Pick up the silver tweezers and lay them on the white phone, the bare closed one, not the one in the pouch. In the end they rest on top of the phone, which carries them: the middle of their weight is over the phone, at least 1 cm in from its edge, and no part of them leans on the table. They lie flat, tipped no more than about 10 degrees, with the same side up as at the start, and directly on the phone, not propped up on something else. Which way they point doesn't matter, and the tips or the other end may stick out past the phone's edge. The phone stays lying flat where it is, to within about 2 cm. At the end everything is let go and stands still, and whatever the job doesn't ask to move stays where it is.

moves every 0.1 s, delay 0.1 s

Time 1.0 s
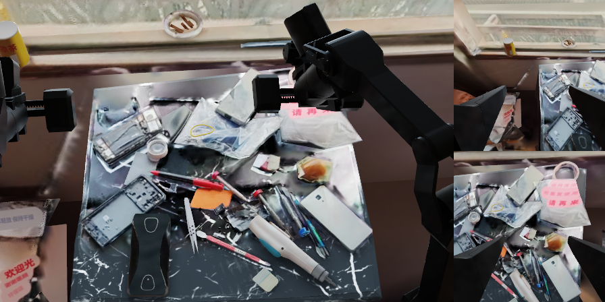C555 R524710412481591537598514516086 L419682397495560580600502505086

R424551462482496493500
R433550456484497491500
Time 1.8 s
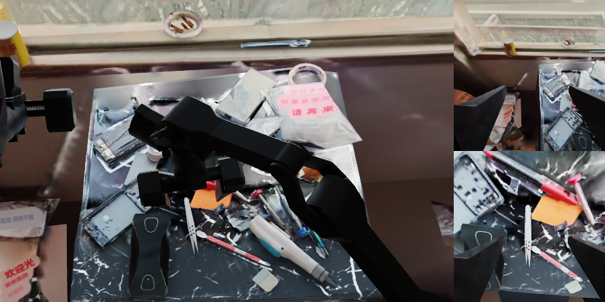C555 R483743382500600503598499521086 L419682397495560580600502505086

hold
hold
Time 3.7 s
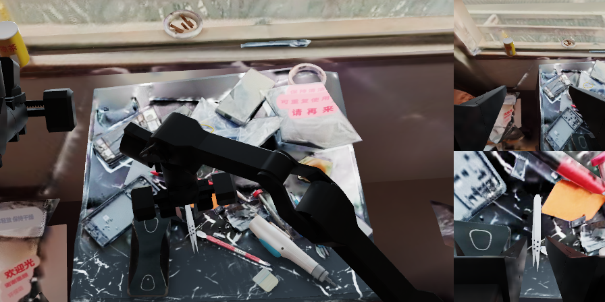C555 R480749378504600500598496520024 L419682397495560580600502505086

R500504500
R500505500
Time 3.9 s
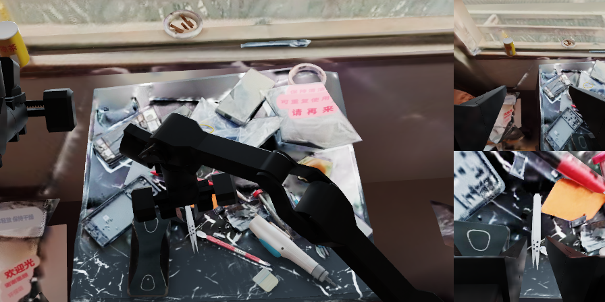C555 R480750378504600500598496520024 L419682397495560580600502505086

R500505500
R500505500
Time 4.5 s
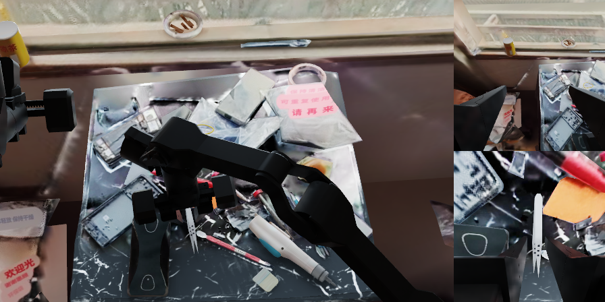C555 R480752378504600500598496520024 L419682397495560580600502505086

hold
hold
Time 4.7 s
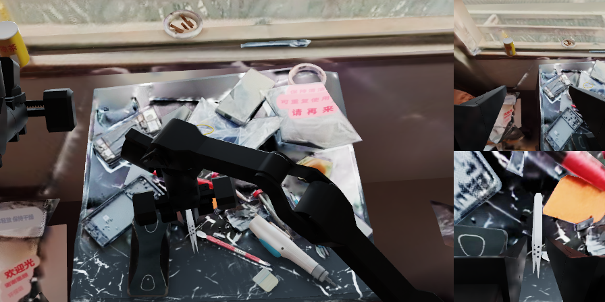C555 R481753378504600500598496520024 L419682397495560580600502505086

hold
R499500500500500500476
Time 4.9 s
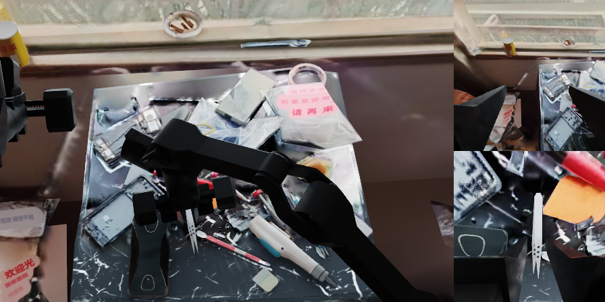C555 R481753378504600500598496520024 L419682397495560580600502505086

R500500500500500500476
R500499501500500500491
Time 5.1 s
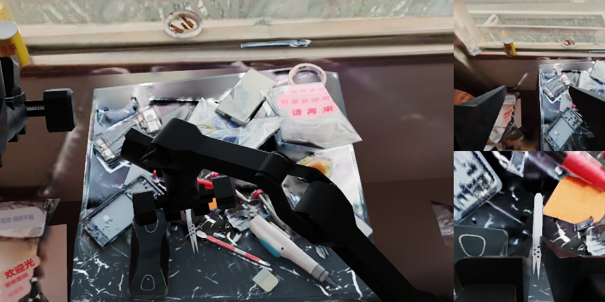C555 R480753378504600500598496520010 L419682397495560580600502505086

R500500499500500500495
R499499500500500500495
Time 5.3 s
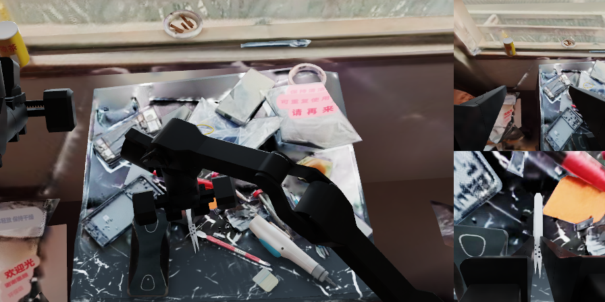C555 R480753378504600500598496520005 L419682397495560580600502505086

R500501500500500500495
R500494501
R501489500
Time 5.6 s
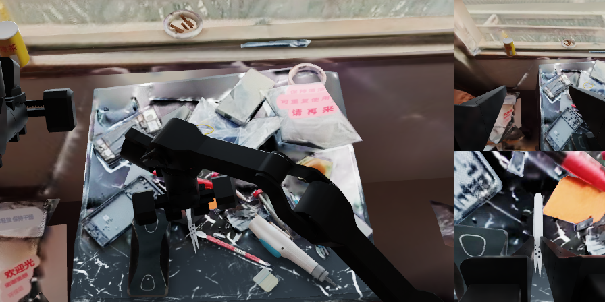C555 R480753378504600500598496520005 L419682397495560580600502505086

R505481500
R510479501
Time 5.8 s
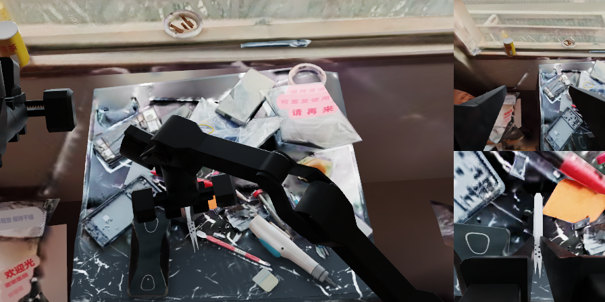C555 R481750378504600500598496520005 L419682397495560580600502505086

R517478501
R522478502
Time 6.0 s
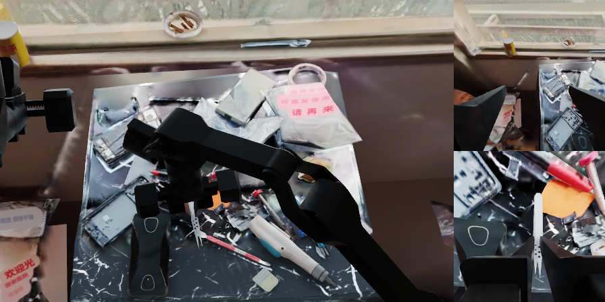C555 R483746378504600500598496519005 L419682397495560580600502505086

R515487501
R505496500
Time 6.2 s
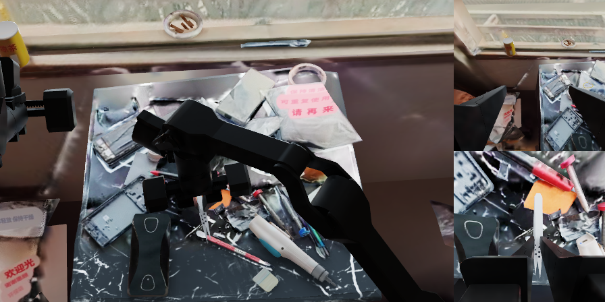C555 R487742379504600500598496519005 L419682397495560580600502505086

hold
hold
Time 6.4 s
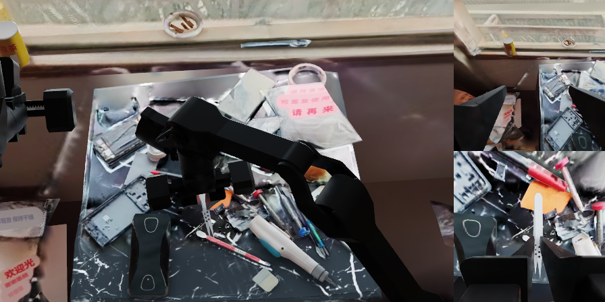C555 R488741378504600500598496520005 L419682397495560580600502505086

hold
hold
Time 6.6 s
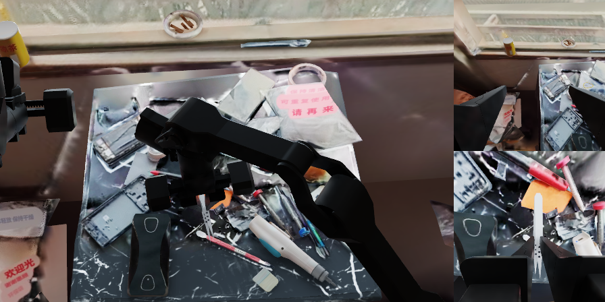C555 R488741378504600500598496520005 L419682397495560580600502505086

R503500502
R510499506500497500495
R521498512500494500495
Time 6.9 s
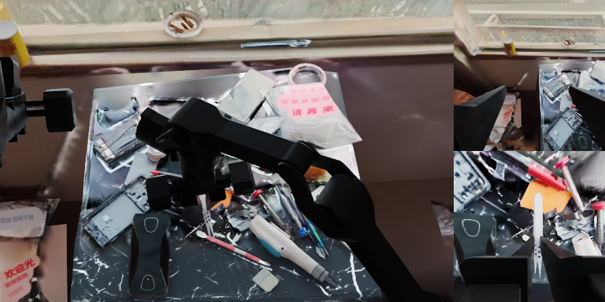C555 R489741379504600500598496520005 L419682397495560580600502505086

R532497516500492500495
R542497519500491500495
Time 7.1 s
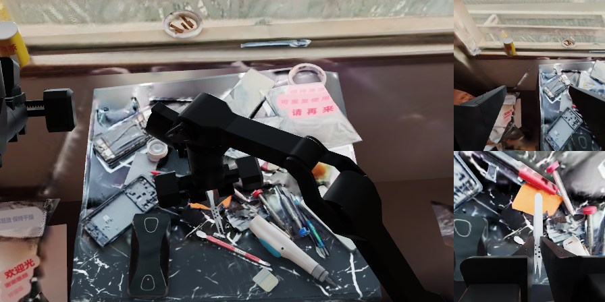C555 R493741381504600500597496524005 L419682397495560580600502505086

R550498517500489500495
R556500515500487500495
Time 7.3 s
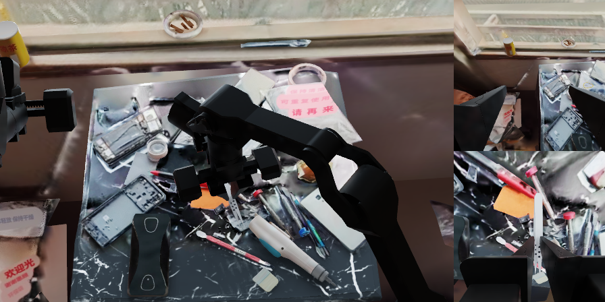C555 R503740384504600499595497530005 L419682397495560580600502505086

R560502510500486500495
R561504505500486500495
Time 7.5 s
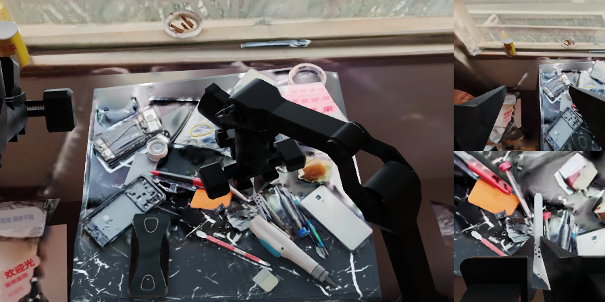C555 R514740387503600499592498539005 L419682397495560580600502505086

R560505500500487500495
R558507495500487500495
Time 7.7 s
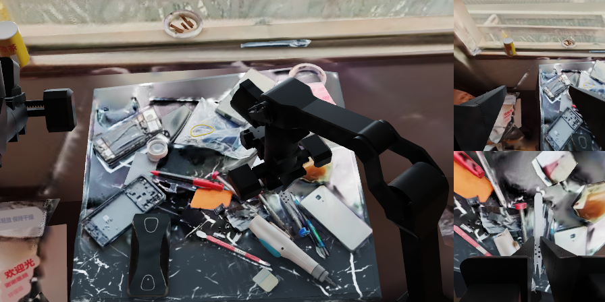C555 R524740387503600498589498546005 L419682397495560580600502505086

R553509490500488500495
R545509488501489500495
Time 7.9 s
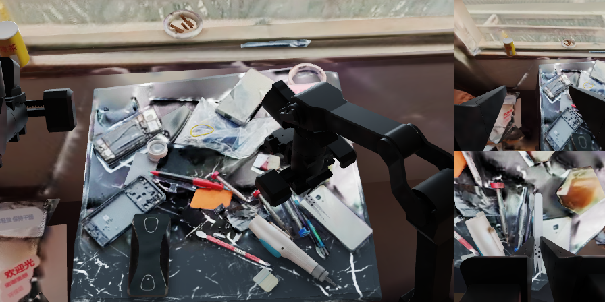C555 R538741385502600498583500555005 L419682397495560580600502505086

R536508488501491500495
R526507489500493500495
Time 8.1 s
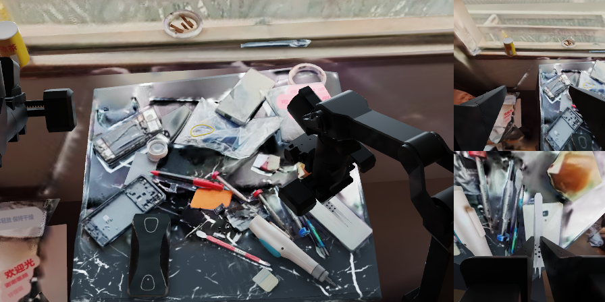C555 R545743383501600498580500560005 L419682397495560580600502505086

R515504493500496500495
R506502497
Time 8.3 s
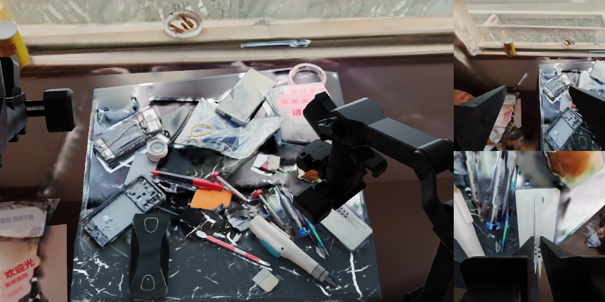C555 R551744381501600498577500564005 L419682397495560580600502505086

hold
hold
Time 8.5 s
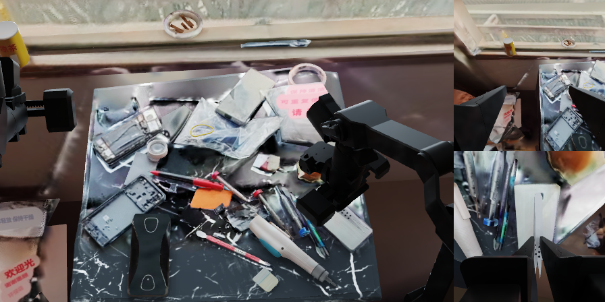C555 R552744380501600498576500565005 L419682397495560580600502505086

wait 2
R500502501
R500504502
R499505502500501501495
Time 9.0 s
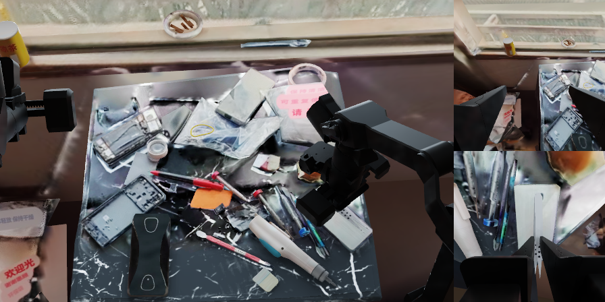C555 R552744380501600499576500565005 L419682397495560580600502505086

R499505502
R499505501
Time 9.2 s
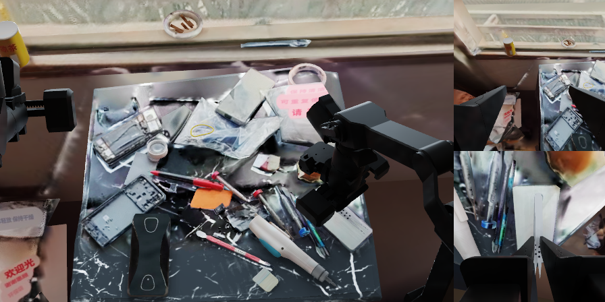C555 R552746381501600499576500565005 L419682397495560580600502505086

R500505501
R500504501
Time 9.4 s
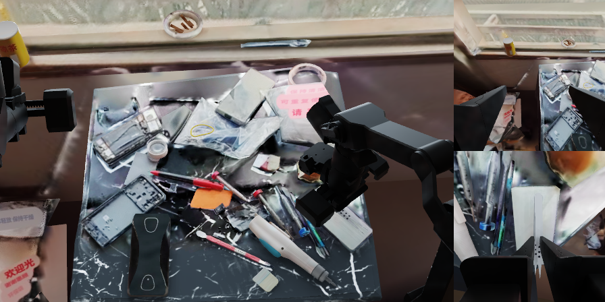C555 R552746381501600499576500564005 L419682397495560580600502505086

R499504501
R499504501
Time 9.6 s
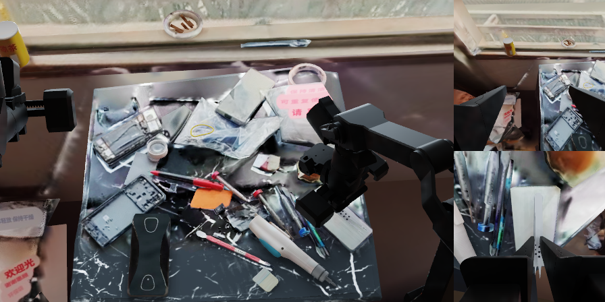C555 R552747381501600499577500564005 L419682397495560580600502505086

R499505501
R500504500499501500495
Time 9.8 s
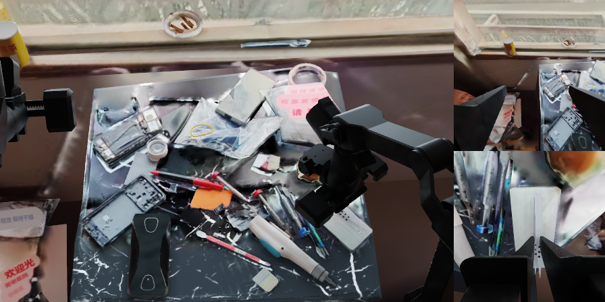C555 R552748381501600499577500564005 L419682397495560580600502505086

R500504500
R500504500
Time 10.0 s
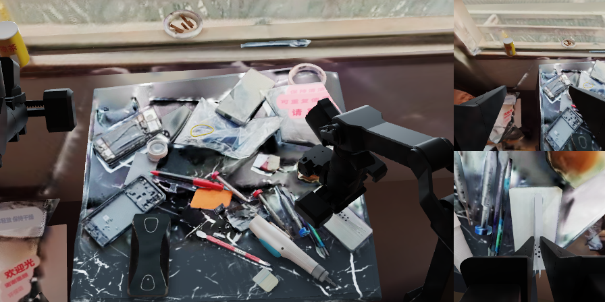C555 R552749381501600498577501564005 L419682397495560580600502505086

R500504500
R500505500
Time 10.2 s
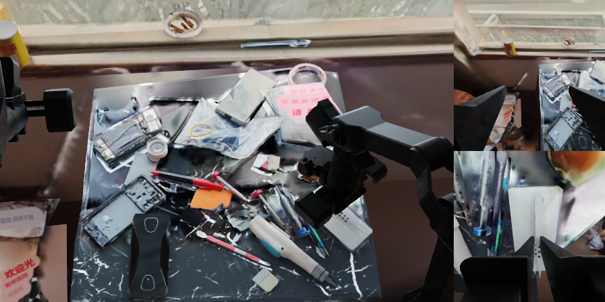C555 R552750381501600498577501564005 L419682397495560580600502505086

R500503500
hold
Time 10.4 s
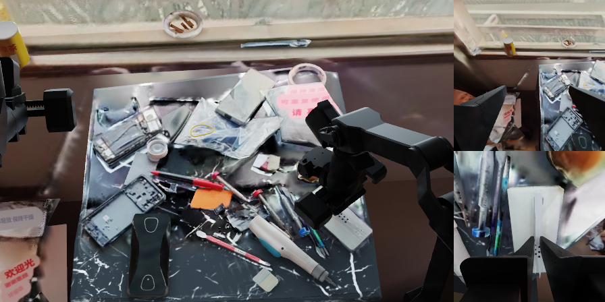C555 R552750381501600498577501564005 L419682397495560580600502505086

hold
hold
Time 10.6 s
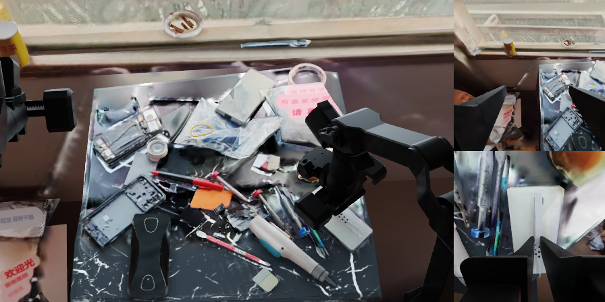C555 R552751381501600498577501564005 L419682397495560580600502505086

R500500500500500500523
R500500500500500500523
R500500500500500500520
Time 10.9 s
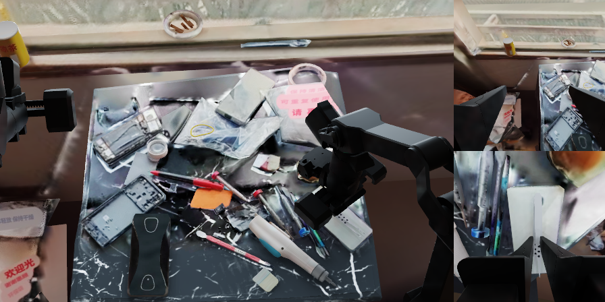C555 R552751381501600498577501564018 L419682397495560580600502505086

hold
hold
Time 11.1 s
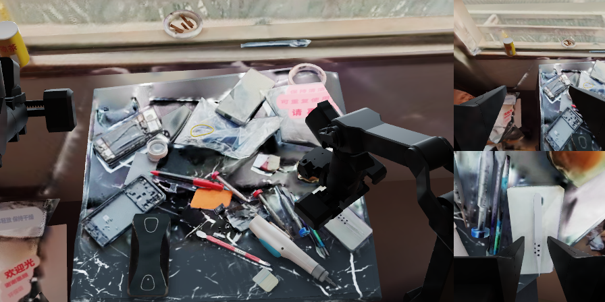C555 R552751381501600498577501564029 L419682397495560580600502505086

hold
hold
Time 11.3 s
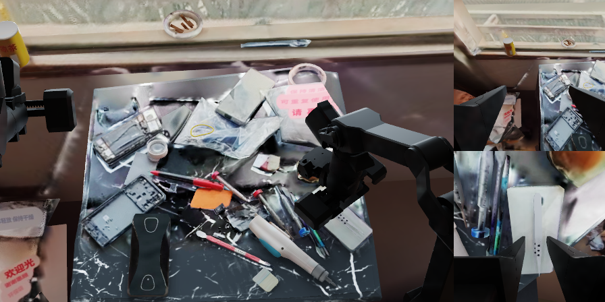C555 R552751381501600498577501564028 L419682397495560580600502505086

hold
R500491500
R500482500
R499465500
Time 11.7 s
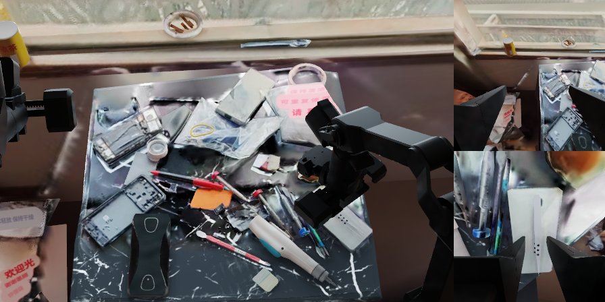C555 R552750382500600499577501564028 L419682397495560580600502505086

R500454500
R499468501
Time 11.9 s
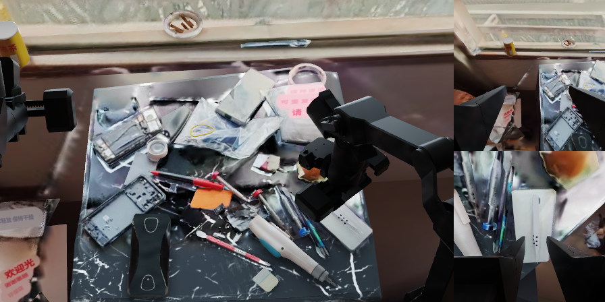C555 R552744382501600498577501564028 L419682397495560580600502505086

R500489500
hold
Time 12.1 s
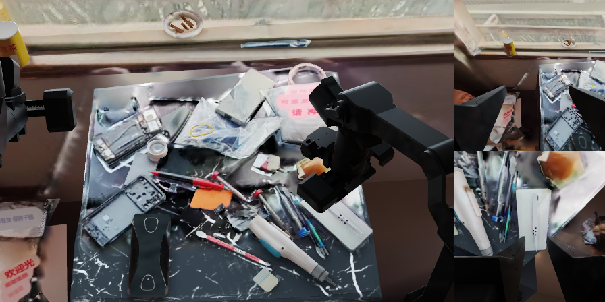C555 R552735381501600498577501564028 L419682397495560580600502505086

hold
hold
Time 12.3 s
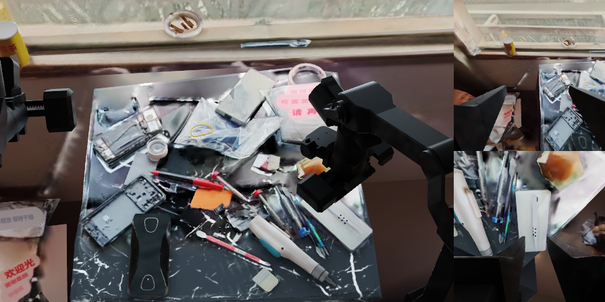C555 R552736382501600498577501564028 L419682397495560580600502505086

hold
hold
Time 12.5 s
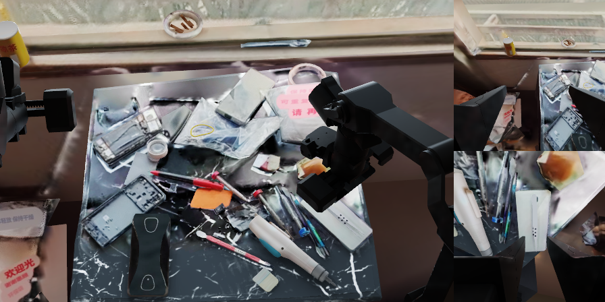C555 R552736382501600498577501564028 L419682397495560580600502505086

hold
hold
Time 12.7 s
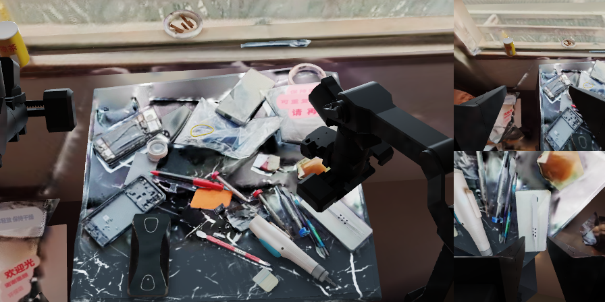C555 R552736382501600498577501564028 L419682397495560580600502505086

hold
hold
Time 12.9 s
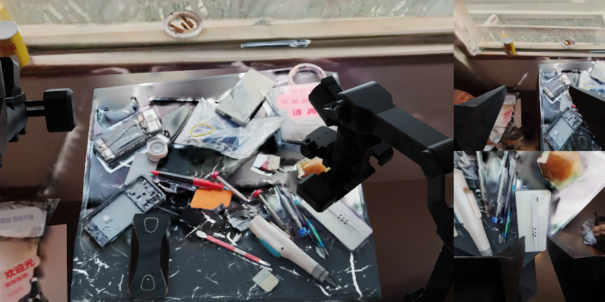C555 R552736382501600498577501564028 L419682397495560580600502505086

hold
hold
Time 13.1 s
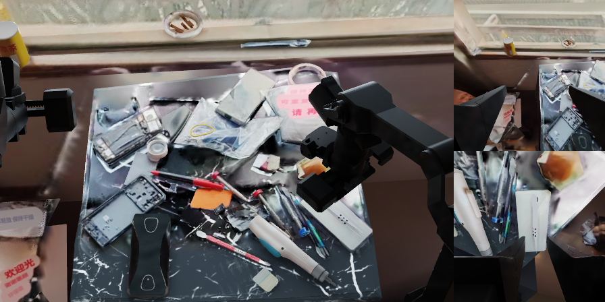C555 R552736382501600498577501564028 L419682397495560580600502505086

hold
hold
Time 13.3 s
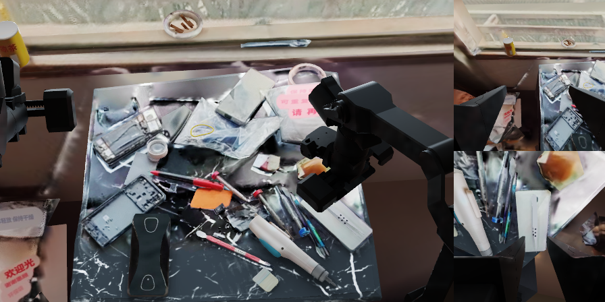C555 R552736382501600498577501564028 L419682397495560580600502505086

done
